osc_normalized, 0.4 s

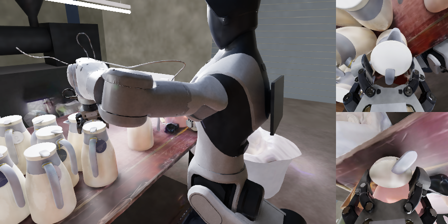R 278 -296 30, -5 2 -100, 41 91 0, 99. L 407 361 232, 25 -19 -95, -59 -81 0, 101. Camera -258 822 596, 52 -77 -36, -83 -56 0

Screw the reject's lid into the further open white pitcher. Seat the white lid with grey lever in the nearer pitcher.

[0.002, -0.004, 0.048, 0.000, 0.000, 0.000, 0.11, 0.002, -0.001, 0.039, 0.002, -0.002, 0.013, 0.12]
